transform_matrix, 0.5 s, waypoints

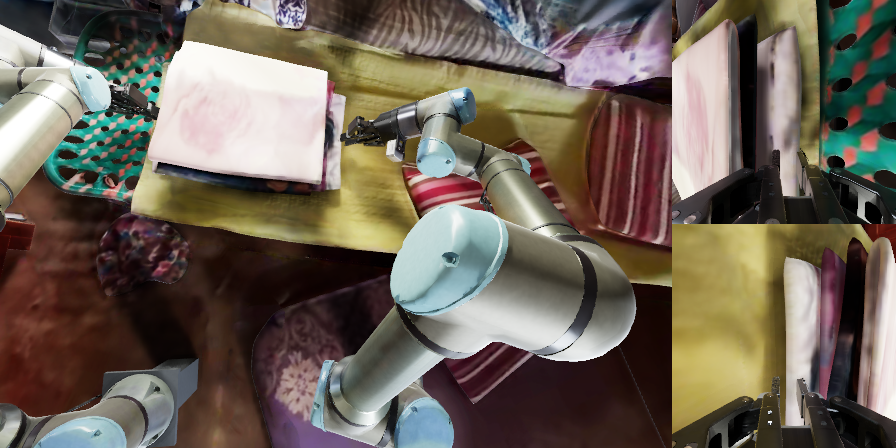R 650 -197 34, 7 70 -71, 7 70 71, 20. L 695 290 54, -7 -70 -71, 7 71 -70, 20. Camera 278 -71 836, 17 -11 -98, -2 -99 11
right matrix: -0.995 0.071 0.073 0.650 0.102 0.702 0.704 -0.197 -0.001 0.708 -0.706 0.034; gripper: 0.020
left matrix: -0.995 0.068 -0.067 0.695 0.096 0.707 -0.701 0.290 0.000 -0.704 -0.710 0.054; gripper: 0.020

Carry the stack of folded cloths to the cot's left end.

right matrix: -0.995 0.073 0.072 0.650 0.102 0.702 0.705 -0.189 0.001 0.709 -0.705 0.025; gripper: 0.019
left matrix: -0.995 0.065 -0.071 0.693 0.096 0.706 -0.701 0.281 0.005 -0.705 -0.709 0.043
